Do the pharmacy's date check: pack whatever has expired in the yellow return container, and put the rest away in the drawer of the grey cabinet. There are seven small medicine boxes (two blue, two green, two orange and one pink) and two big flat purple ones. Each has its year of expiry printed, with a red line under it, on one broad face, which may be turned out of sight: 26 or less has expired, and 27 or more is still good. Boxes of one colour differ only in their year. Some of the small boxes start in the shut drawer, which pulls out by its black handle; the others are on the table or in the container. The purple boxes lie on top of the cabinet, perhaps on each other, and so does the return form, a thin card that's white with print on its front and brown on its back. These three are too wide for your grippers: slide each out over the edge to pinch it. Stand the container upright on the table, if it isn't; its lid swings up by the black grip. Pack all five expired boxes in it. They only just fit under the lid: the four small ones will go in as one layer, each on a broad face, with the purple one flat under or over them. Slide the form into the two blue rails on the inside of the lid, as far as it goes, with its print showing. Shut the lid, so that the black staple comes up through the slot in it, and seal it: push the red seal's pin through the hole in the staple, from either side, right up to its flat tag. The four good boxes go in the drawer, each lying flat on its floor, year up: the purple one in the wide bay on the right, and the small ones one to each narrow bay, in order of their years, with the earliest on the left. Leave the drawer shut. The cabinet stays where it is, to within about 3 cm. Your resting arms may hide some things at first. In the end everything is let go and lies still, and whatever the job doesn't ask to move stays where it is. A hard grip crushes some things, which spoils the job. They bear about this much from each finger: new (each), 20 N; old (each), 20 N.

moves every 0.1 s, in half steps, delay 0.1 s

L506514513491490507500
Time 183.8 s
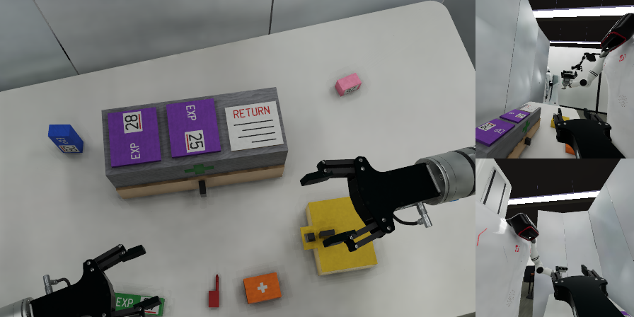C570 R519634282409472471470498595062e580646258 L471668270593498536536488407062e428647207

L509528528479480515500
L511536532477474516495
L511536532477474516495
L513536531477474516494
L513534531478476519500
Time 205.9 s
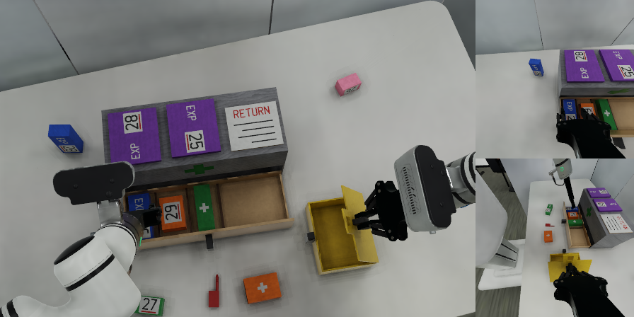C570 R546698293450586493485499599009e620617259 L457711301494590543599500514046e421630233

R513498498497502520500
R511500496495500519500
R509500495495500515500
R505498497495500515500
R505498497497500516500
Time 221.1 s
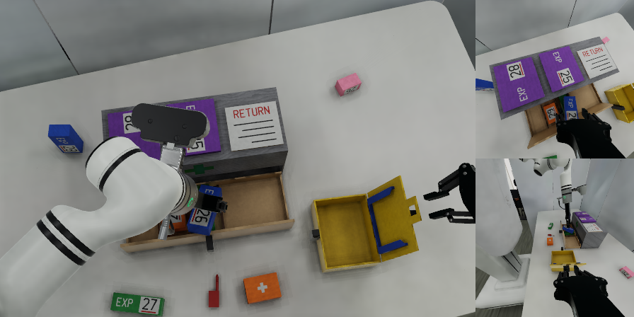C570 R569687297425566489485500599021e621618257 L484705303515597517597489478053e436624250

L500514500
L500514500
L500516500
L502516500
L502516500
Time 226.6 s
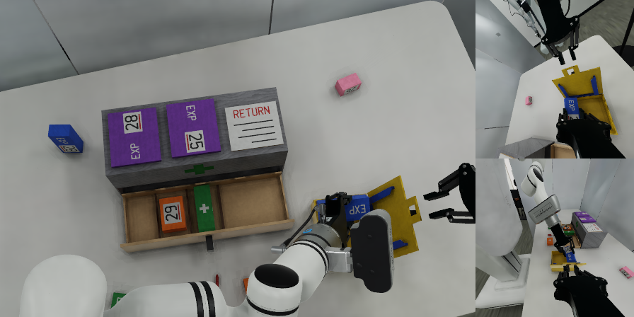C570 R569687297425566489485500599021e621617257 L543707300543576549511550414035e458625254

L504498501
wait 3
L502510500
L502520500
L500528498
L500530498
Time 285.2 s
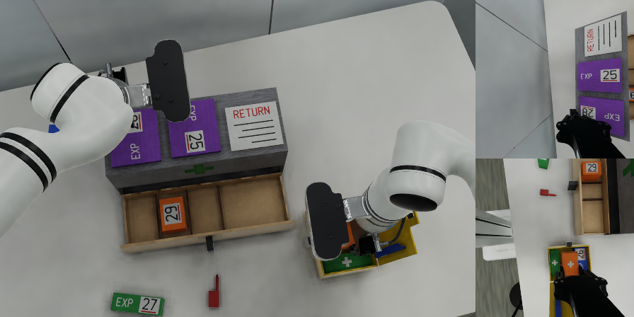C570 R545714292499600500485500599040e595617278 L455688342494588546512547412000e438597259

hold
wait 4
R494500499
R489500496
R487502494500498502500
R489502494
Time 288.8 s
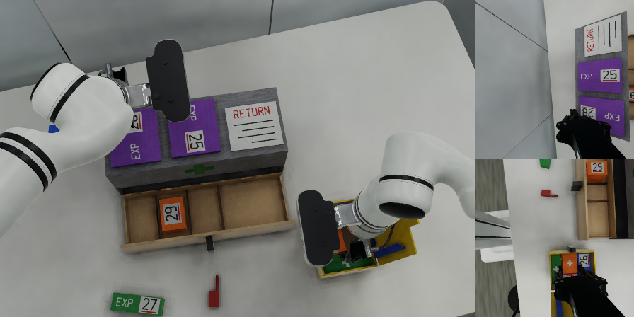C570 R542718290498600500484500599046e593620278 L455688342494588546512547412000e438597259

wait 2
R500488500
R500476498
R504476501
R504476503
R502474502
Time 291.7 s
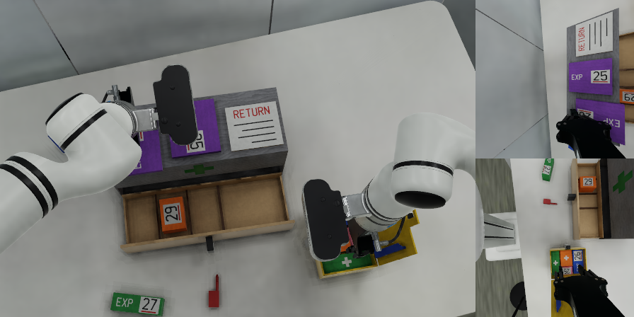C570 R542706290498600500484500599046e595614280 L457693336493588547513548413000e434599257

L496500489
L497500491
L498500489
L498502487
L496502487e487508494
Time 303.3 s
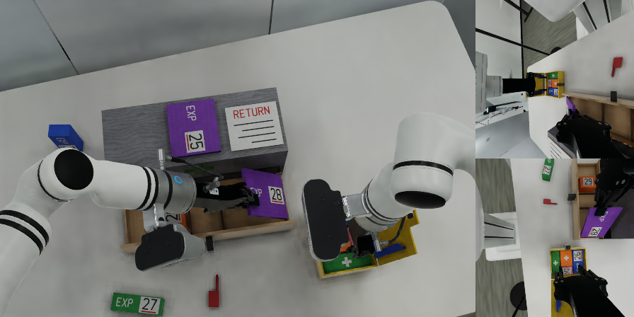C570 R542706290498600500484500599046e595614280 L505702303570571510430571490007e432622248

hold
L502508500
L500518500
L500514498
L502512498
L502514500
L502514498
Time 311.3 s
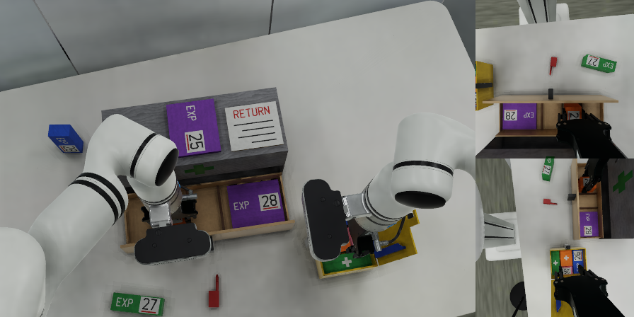C570 R542706290498600500484500599046e595614280 L471720299500600500401500486040e449613259

L519472505
L537484507
L532492502
L528496501
L526500504
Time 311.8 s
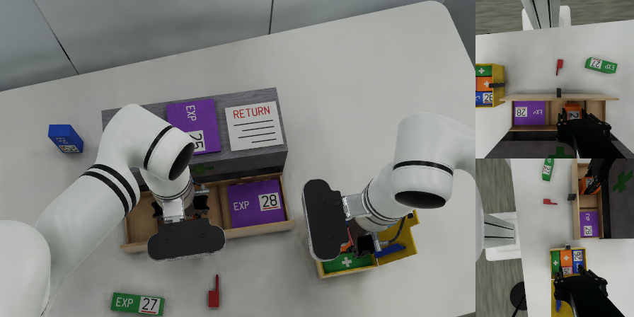C570 R542706290498600500484500599046e595614280 L476716300500600500401500486040e452610260

L532500504
L526500501
L520498500
L514502498
L512504500
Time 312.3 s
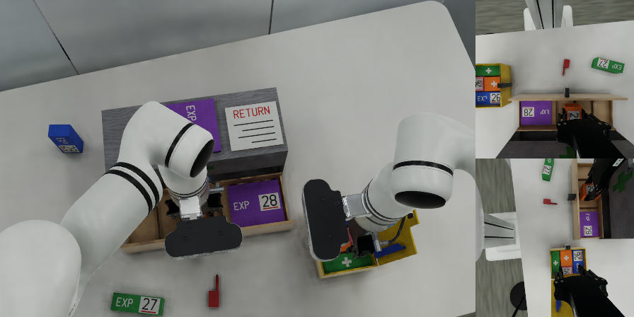C570 R542706290498600500484500599046e595614280 L482716301500600500401500486040e457611260

L514504500
L516504503
L516504501
L513504498
L506502499
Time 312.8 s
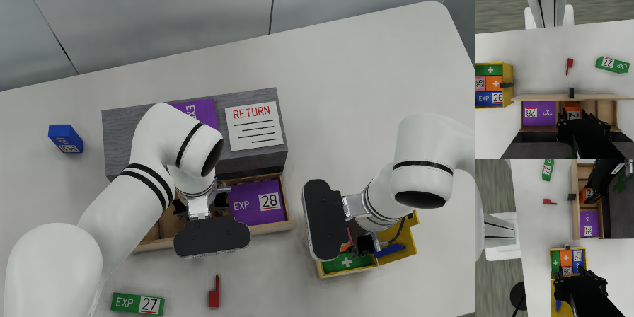C570 R542706290498600500484500599046e595614280 L484717301500600500401500486040e460612260

hold
hold
hold
hold
hold
hold
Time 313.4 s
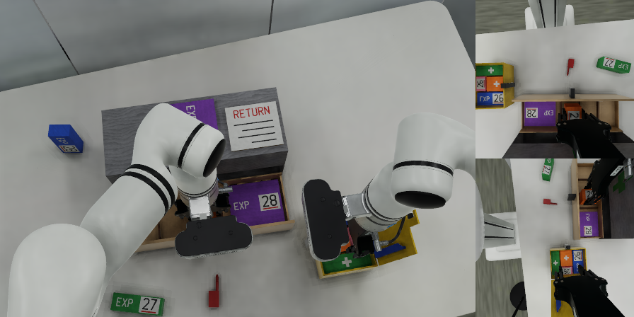C570 R542706290498600500484500599046e595614280 L484717301500600500401500486040e461613259

hold
L500504500
L500510500
L502510498
L502510498
L500512500
L500510500
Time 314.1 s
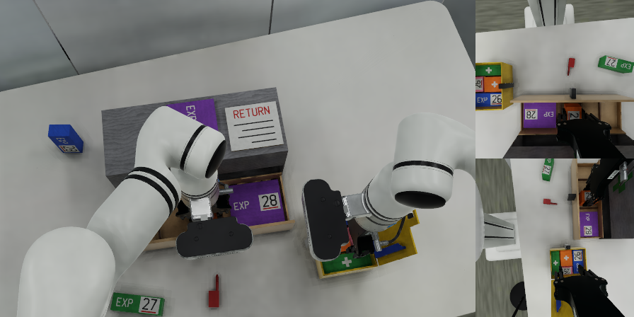C570 R542706290498600500484500599046e595614280 L485719301500600500401500486040e462614259

L502506498500500500514
L500502498500500500507
hold
hold
hold
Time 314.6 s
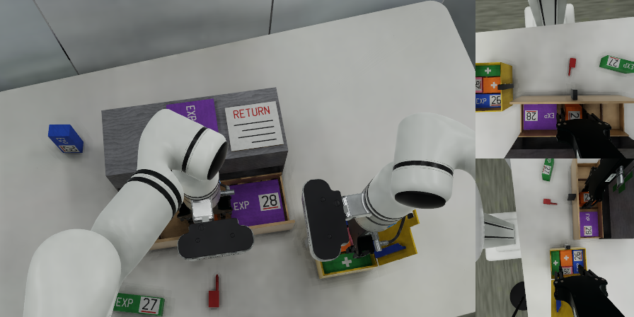C570 R542706290498600500484500599046e595614280 L485720301500600500401500486047e463614259

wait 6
L500484500
L500466500
L485452504504500501500
L473446503508500501500
L451444504515500505500
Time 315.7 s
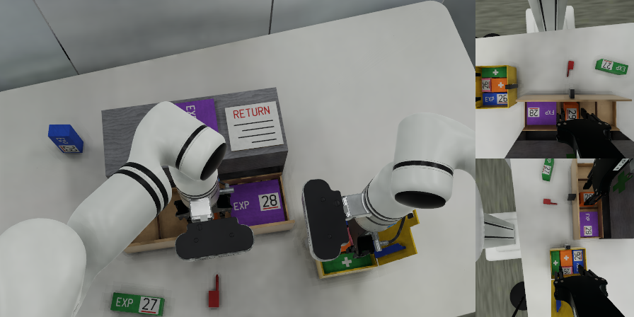C570 R542706290498600500484500599046e595614280 L484713300500600501401501486047e455609260

L438444503521500506500
L431452502523502506500
L428460504525502506500e415470475
L437466501523502506500e426486471
L437466501523500506500
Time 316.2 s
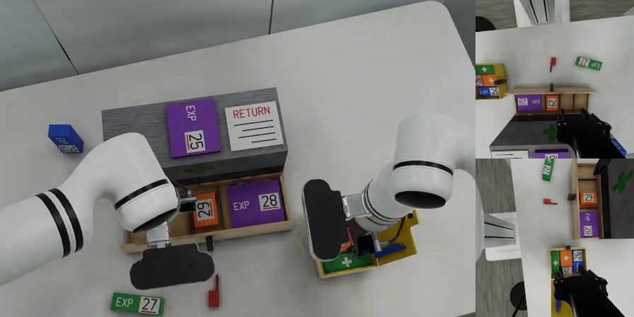C570 R542706290498600500484500599046e595614280 L470701299496598520401498487047e433597257

L435464499525502506500
L433466498523502506500
L433468498523500506507e439498455
L433468500525500506507e440508449
L437472499523500506505
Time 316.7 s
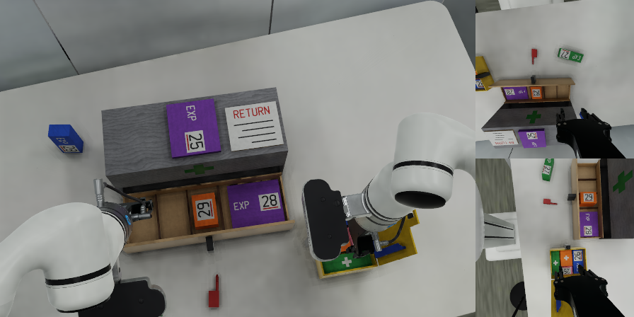C570 R542706290498600500484500599046e595614280 L454693299491591541401496487051e418593248

L435480509525502506500
L428488516529502507500
L452496510518500503500
L462512520516502501500e470544450
L459522537524506500500e470564438
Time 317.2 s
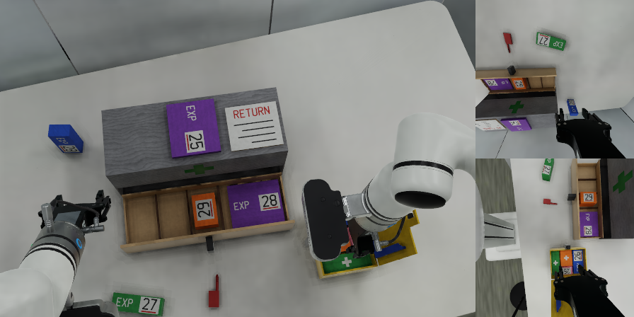C570 R542706290498600500484500599046e595614280 L439689303490578562401496489053e406598234

L460526521516502501500
L477530526514504500500
L480540543518504499500
L477546541516504499500
L481546541517506497500
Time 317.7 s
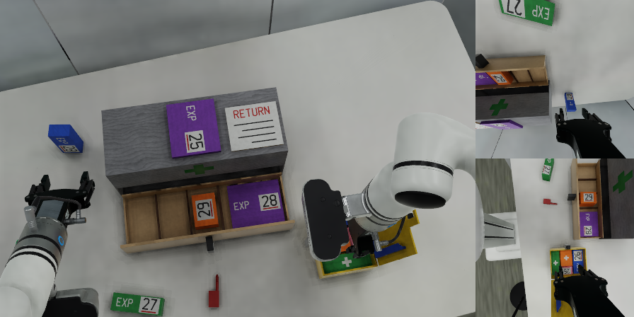C570 R542706290498600500484500599046e595614280 L431697311491568573400496491053e404611225

L480546547517504497500
L483546540514504498500
L494528525510504500500
L493524519508504499500
L492520525509502497500
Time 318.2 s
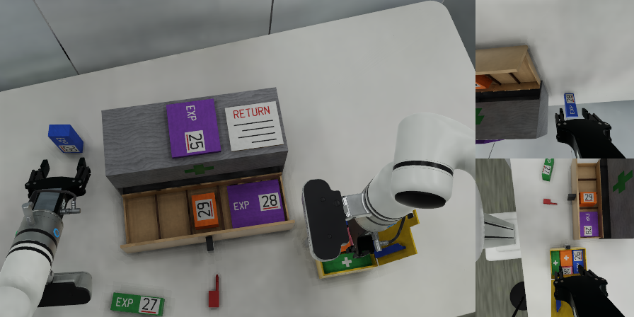C570 R542706290498600500484500599046e595614280 L426706321495558581400499494053e408625219

L491522519508502499500
L497518518506502499500
L494518511504502501500
L498510512
L497512508504500499500
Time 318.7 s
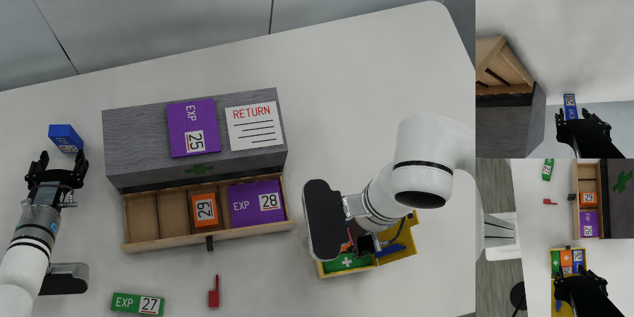C570 R542706290498600500484500599046e595614280 L424711326497553585400499497053e414635215

L496508510e527532484
L497512504502500500500
L499508508
L497510506502500498500
L497506504
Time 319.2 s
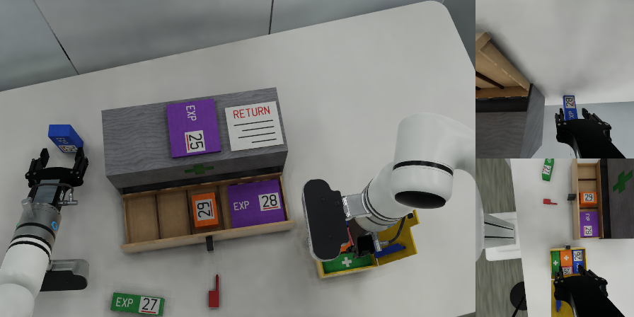C570 R542706290498600500484500599046e595614280 L423712328497550586400500497053e419640213

L500506498
hold
hold
hold
hold
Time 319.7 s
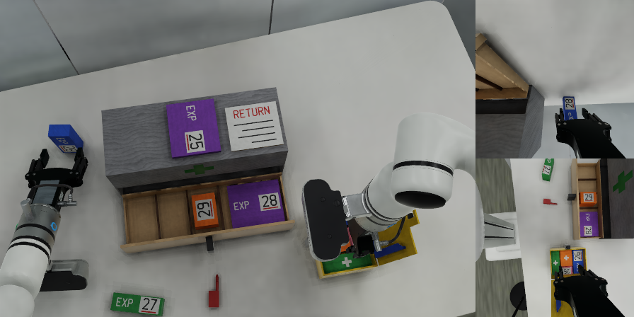C570 R542706290498600500484500599046e595614280 L423713328497550586400500497053e422643212

L500504512500502500500
L500510520500504500500
L505514517500504500500
L510512512
L510510510
L506508511
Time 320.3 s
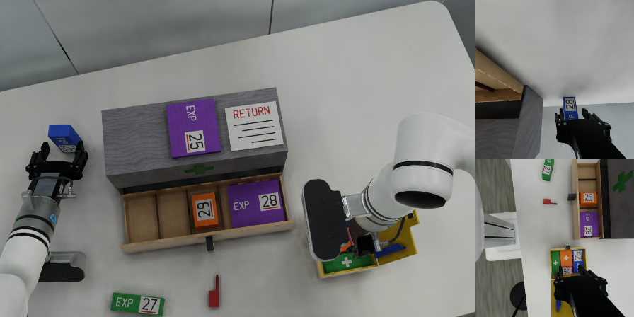C570 R542706290498600500484500599046e595614280 L422715332499550587400499499053e431648214

L502508511
L505508509
L504506511
L505506509
L503502505500502498494
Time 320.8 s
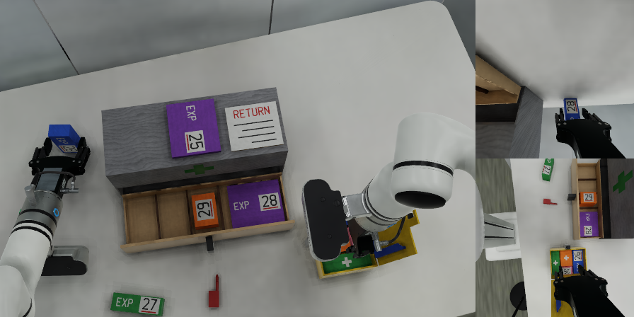C570 R542706290498600500484500599046e595614280 L422716334499550587400499499053e435649218

L502502500500502500494
L500502500500500500488
L500502500500498500488
L500502498498500498488
L502500498500500500491
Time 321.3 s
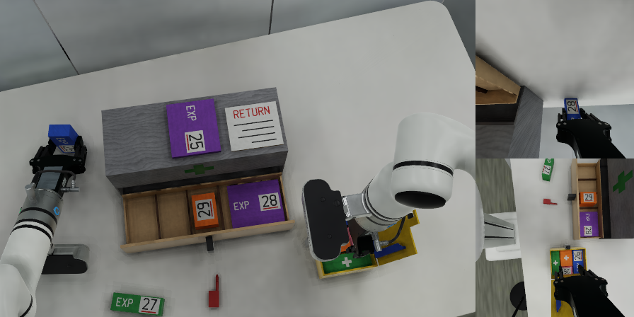C570 R542706290498600500484500599046e595614280 L423717335500550586400501499036e436649219

L496498499500500502494
L500502500500500498495
L498500500500500502495
L504502501498498498505
hold
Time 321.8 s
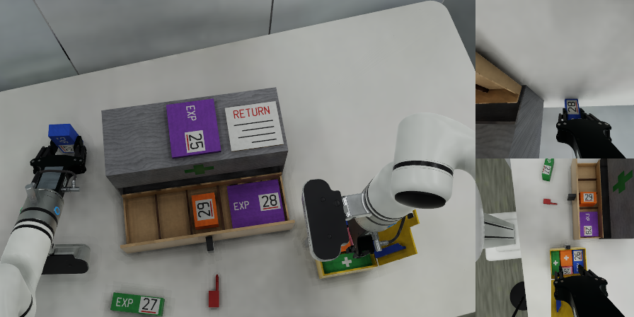C570 R542706290498600500484500599046e595614280 L423717335499550587400500499036e436649219

L494500499
hold
hold
hold
hold
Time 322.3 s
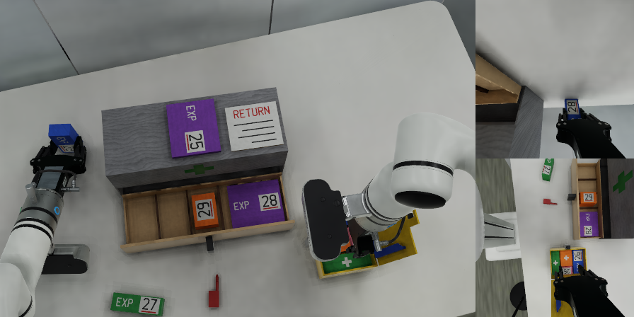C570 R542706290498600500484500599046e595614280 L423717335499550586400500499036e434648218

L501480496501504504500
L503458492501508506500
L497458483499514518500
L492464478497522528500
L494466479497524530500
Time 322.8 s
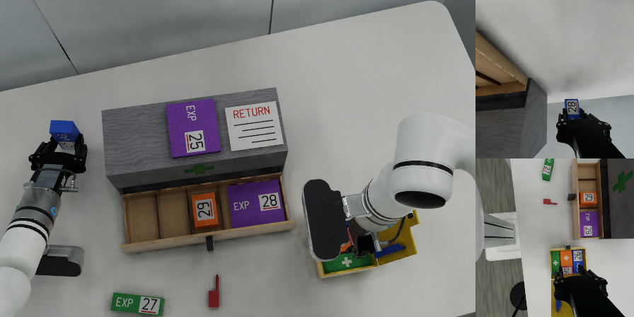C570 R542706290498600500484500599046e595614280 L425710333503550586400494508036e422641215

L495462481499524530500e434420519
L495464481499524526500
L500468480497526526500
L504470478497526528500e466436510
L504468478499526528500
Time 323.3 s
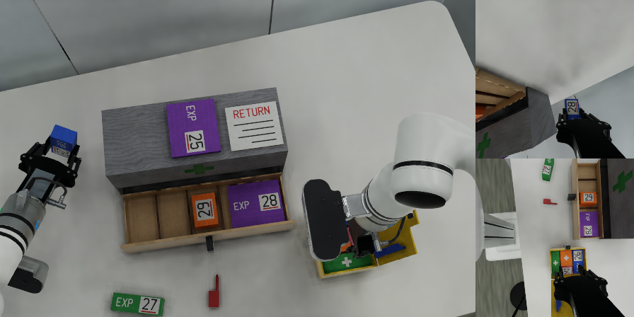C570 R542706290498600500484500599046e595614280 L426702327511554584410470531036e406623218

L503466480499526526500
L504468478497526526500
L506468479497526528500
L503466480499526528500
L505466481499526526500
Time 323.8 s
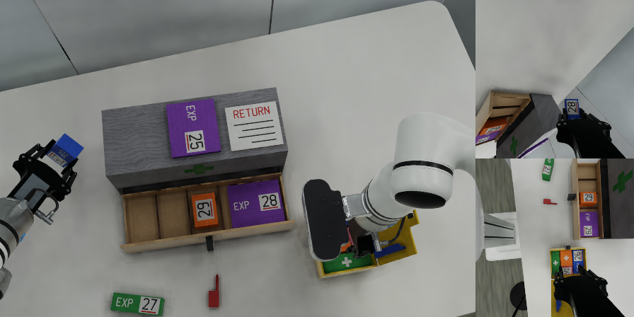C570 R542706290498600500484500599046e595614280 L429694321517559579431450552036e401607221

L508472479497526526500
L514476480497526526500
L516478480499526526500
L520484481499524526500e506458513
L523488482499524526500e509462518
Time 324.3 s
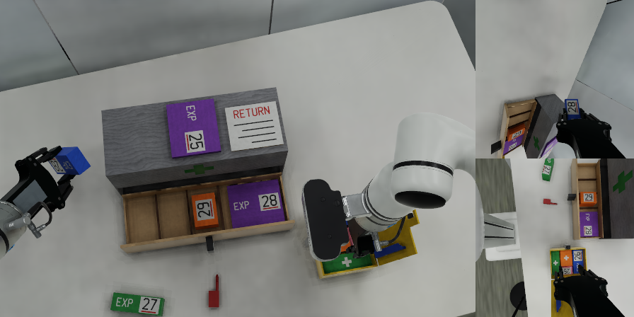C570 R542706290498600500484500599046e595614280 L432688315521565573461437567036e400593224

L528492480496524524500
L527492482497526526500
L529490483498524524500
L528496479496522524500
L528494480498522524500
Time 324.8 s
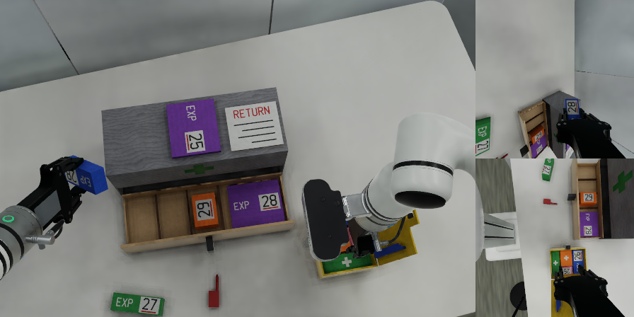C570 R542706290498600500484500599046e595614280 L440686309521571567496432574036e403585228

L528494480498522522500
L528494479496522524500
L528494480496522524500
L530494481498524522500
L530494481498524524500
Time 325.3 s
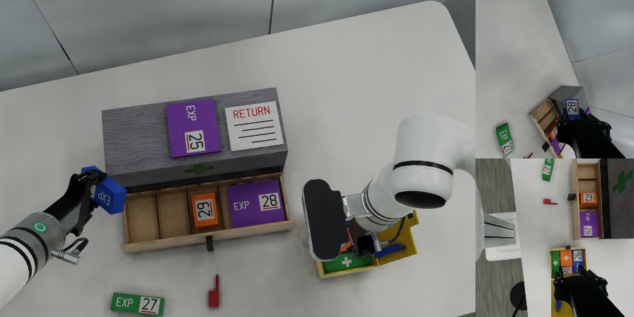C570 R542706290498600500484500599046e595614280 L448685303518578560533438571036e406580232

L530496479497524526500
L532496479497526526500
L530496479498526524500
L532496479498524524500
L531502483497524526500
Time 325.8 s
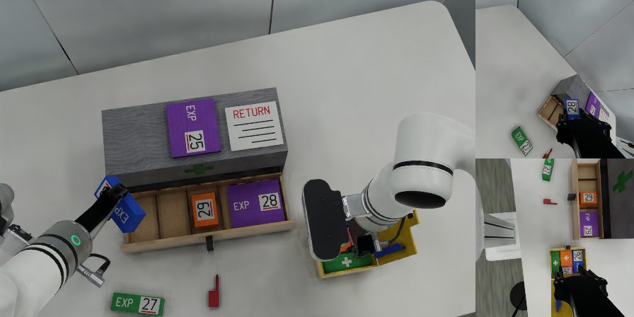C570 R542706290498600500484500599046e595614280 L455684298513582556560449562036e410578237

L533506487497526526500
L529516495497526526500
L529524499497526526500
L529534507497526526500
L529540511497526526500
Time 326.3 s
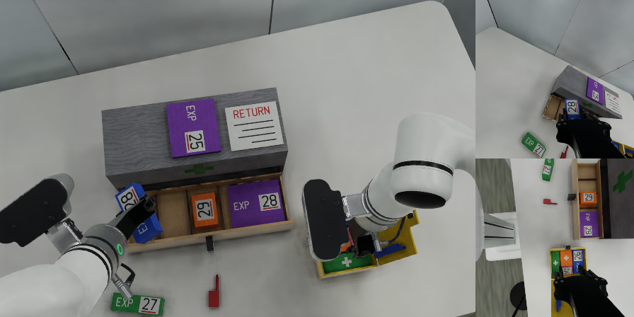C570 R542706290498600500484500599046e595614280 L462687297505585552584468545036e419581247

L528544513497526526500
L528546515496526526500
L524544512496522522500
L521538510497516516500e528546515
L515532507498514512500e519544509
